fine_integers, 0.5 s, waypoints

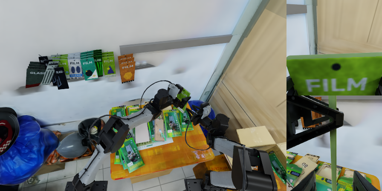R 375 -270 187, 86 50 -10, 50 -87 -1, 45. L 446 -225 240, 50 -86 -3, -86 -50 9, 88. Camera -84 39 869, 63 -3 -77, -2 -100 2
37466,-26951,18684,-20268,-5284,-18308,4543,44640,-22499,24049,16308,-8424,15049,8827

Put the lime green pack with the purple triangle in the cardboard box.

41957,-24344,18168,-20347,-5305,-18289,4578,44640,-22499,24049,16308,-8424,15049,8254
